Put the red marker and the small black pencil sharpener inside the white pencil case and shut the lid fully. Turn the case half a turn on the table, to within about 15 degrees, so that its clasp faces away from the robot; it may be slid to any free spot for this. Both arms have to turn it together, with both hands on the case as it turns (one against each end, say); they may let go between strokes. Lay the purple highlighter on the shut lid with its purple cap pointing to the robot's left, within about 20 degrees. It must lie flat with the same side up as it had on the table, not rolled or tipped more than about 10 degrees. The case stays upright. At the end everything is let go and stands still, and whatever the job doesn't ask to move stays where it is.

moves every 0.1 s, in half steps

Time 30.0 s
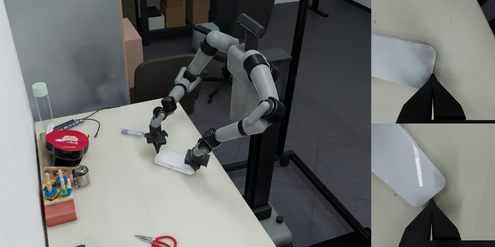C534 R465808638506597476406497467000e506748725 L509809608494597524595513473000e577704571

R560510537502508492500 L463496465498532512500
R559508531500508492500 L459498477499532510500
R559508527500508492500 L458498487500530508500
R559510520500506492500 L460498494500528506500
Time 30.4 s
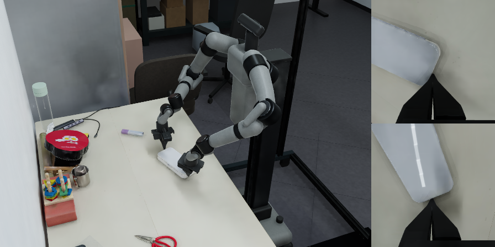C534 R474808646506597476403500474000e509748733 L501809599492597522586518452000e573707571

R560510515500504492500 L463500499500528506500
R556508509500504492500 L465500506503524505500
R550506507500504494500 L469500511503520505500
R541506502499504496500 L478500518503518503500
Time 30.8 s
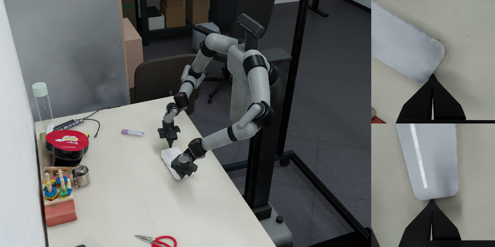C534 R480808648507597476403502477000e512749736 L494809596491597521579520441000e568709572

R535506501 L484500518504514501500
R526504498 L492498520504510501500
R522504496 L498498520504506501500
R518504495 L502500521504506499500
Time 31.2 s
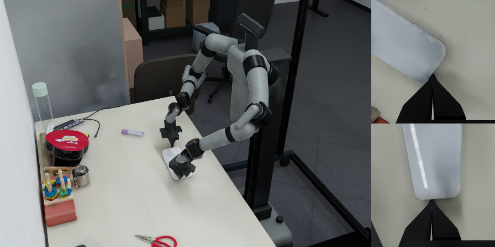C534 R482809649507597476402502479000e513749737 L492809595491597521576520438000e566710573

R518504495 L502500521504506499500
R518504495 L502498521504504499500
R518504495 L502498521504504501500
R516504497 L502500520
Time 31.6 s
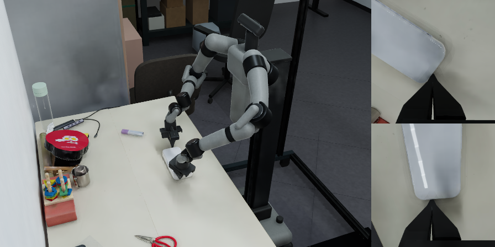C534 R483809649507597476402502479000e513749737 L492809595492597521575520437000e566710573

R516504497 L498498518
R514504494 L497498518
R514504494 L499498516
R513502506 L500496506
R512502516 L502496494
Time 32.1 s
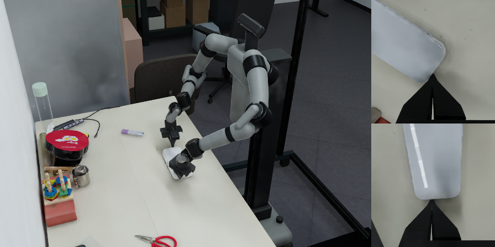C534 R483809650507597476402502479000e513749738 L492809596491597522574521437000e567710573

R507488525 L506482481
R501474530 L507468464
R481462534504490501500 L512448447503496499500
R470458537508482502500 L514434435504496501500
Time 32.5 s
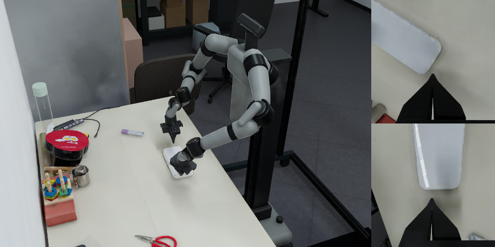C534 R483804656509597478404503474000e512744743 L494802593491596527573524436000e568706572

R439460542511468512540 L520434422508496502500
R422468547512456514540 L526440416513494504500
R409484556516450515540 L528452417513494504500
R403492562517448518520 L528458425511494504500
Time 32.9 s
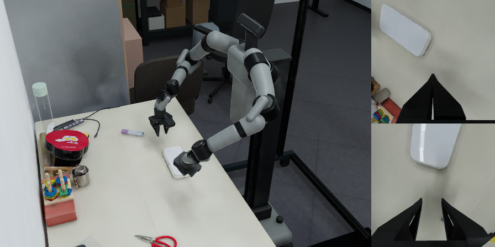C534 R467798664504599488418496443046e507733748 L497790578488593536573533440000e572701571

R404492558517446518507 L520470448510496501500
R402488558517446518500 L518482464506496500500
R400488559517446518500 L512494481
R398486558517446520500 L507498490
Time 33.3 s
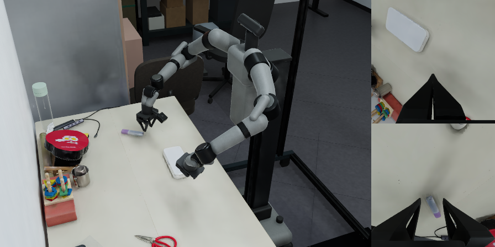C534 R449797676494600500449497414049e504725749 L499786574487591539573536442000e573700570

R407488549516452517500 L505500491
R420486534512456516500 L505500491
R444488518507468511500 L505500491
R460490513504480508500 L505500491
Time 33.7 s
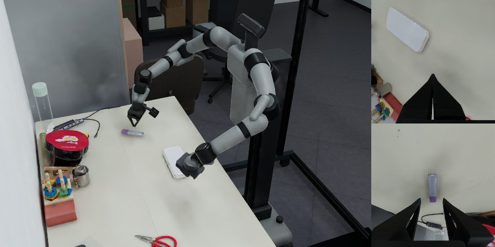C534 R436796684485599505473501404049e501722746 L499786573486591539573536442000e573700570

R480494502501490504500 L505500491
R492496498 L504500495
R497498495
R497498497
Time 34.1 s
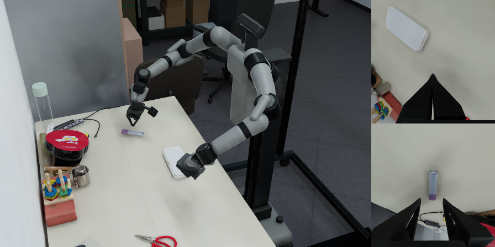C534 R433795684483598505477501403049e500721745 L500786572486591539574536443000e573700570

R497498497
hold
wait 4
R496518501
R491538501
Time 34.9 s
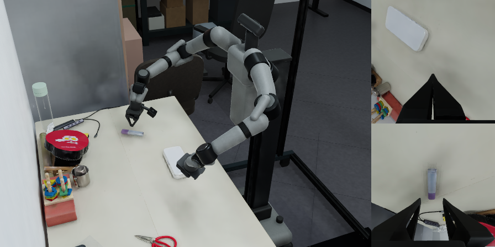C534 R432796684482598505477500403049e500722744 L500786572486591539574536443000e573700570

R491558501
R496572501
R498564499
R501550498
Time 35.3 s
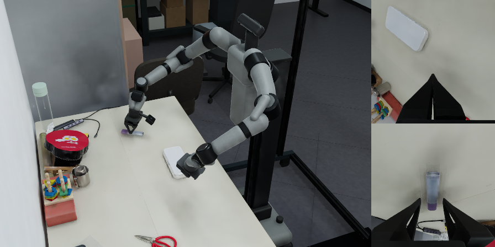C534 R430807685482598505477501403049e499727740 L500786572486591539574536443000e573700570

R499530496e504528487
R501518498e504522493
R504512499501500498471
R508510500501500498471
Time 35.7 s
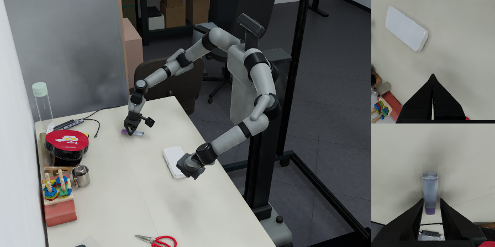C534 R429811684482598504477500403031e499731738 L500786572486591539574536443000e573700570

R506506502501500498484
R505506504
R506504502
R506504502
R506504502501500498506
R505504504
R504504501
R504504501
R504504501
R502504501
hold
R501502503
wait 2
R502480501
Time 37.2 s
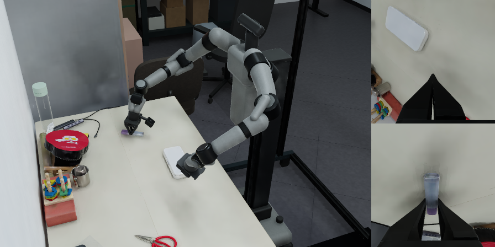C534 R429811684482598504477500403025e499731738 L500786572486591539574536443000e573700570

R504460499
R510444487499488502500
R513438471499476504500
R530446451499460504500
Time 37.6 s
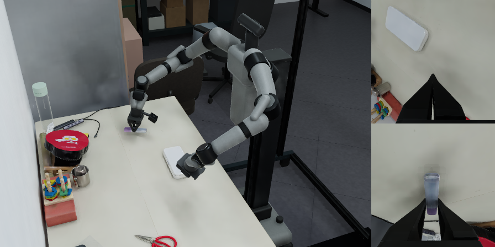C534 R434804682484599503488501401025e500728741 L500786572486591539574536443000e573700570

R544462438499448504500
R556476429497440503500e497506491
R557482426496436505500e497516482
R560484414495436503500
